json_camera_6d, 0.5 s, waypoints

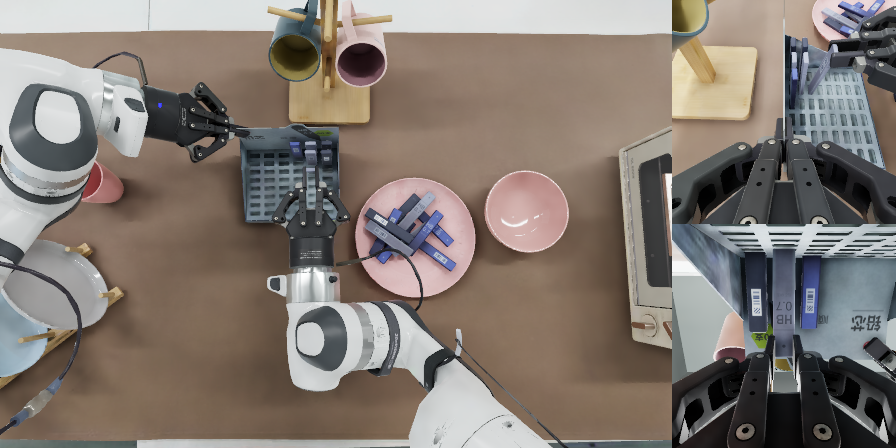R -43 -85 761, -2 -98 20, -100 2 0, 18. L -161 -156 746, 77 6 63, 2 99 -12, 3. Camera 854, 0 -12 -99
{"right": {"position": [-0.043, -0.085, 0.761], "rotation": [0.005, 0.204, 0.979, -1.000, 0.022, 0.000], "gripper": 0.018}, "left": {"position": [-0.161, -0.156, 0.746], "rotation": [0.635, -0.104, -0.766, 0.020, 0.993, -0.119], "gripper": 0.003}}

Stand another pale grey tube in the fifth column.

{"right": {"position": [-0.042, -0.100, 0.766], "rotation": [0.000, 0.356, 0.935, -1.000, 0.020, -0.007], "gripper": 0.003}, "left": {"position": [-0.164, -0.155, 0.751], "rotation": [0.643, -0.105, -0.758, 0.013, 0.992, -0.127], "gripper": 0.000}}
